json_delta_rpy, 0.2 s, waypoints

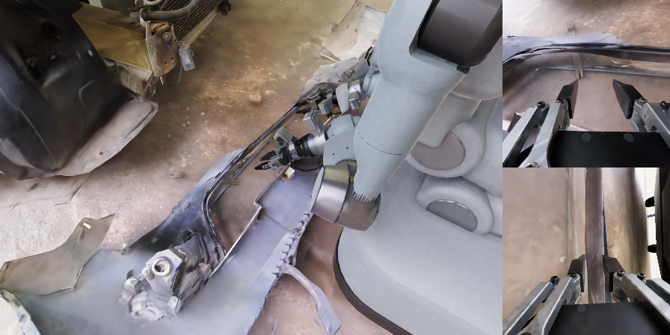R 413 -263 50, 80 34 -49, 53 -1 85, 23. L 363 53 77, 73 32 -61, 24 -95 -21, 47. Camera -46 689 954, 37 -53 -76, -82 -57 0

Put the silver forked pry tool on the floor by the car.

{"right": {"position": {"x": 12.5, "y": 2.8, "z": 24.3}, "rotation": {"roll": 0.9, "pitch": -4.8, "yaw": 0.0}, "grip": 0.00}, "left": {"position": {"x": 0.3, "y": 0.1, "z": 0.1}, "rotation": {"roll": 0.0, "pitch": 0.1, "yaw": 0.1}, "grip": 0.47}}
